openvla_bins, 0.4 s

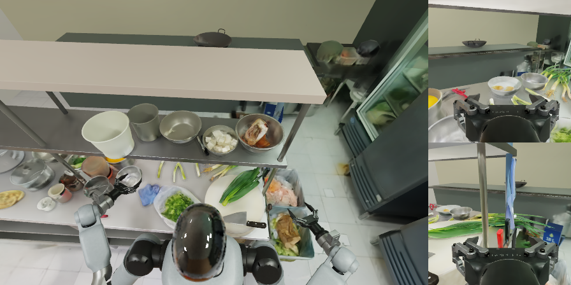R 438 336 1027, -33 -53 78, 94 -26 22, 102. L -466 204 1131, 44 -49 75, 89 35 -29, 102. Camera 1249, 0 -63 -77

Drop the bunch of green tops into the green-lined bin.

98 128 136 117 128 100 255 128 128 128 128 128 128 255
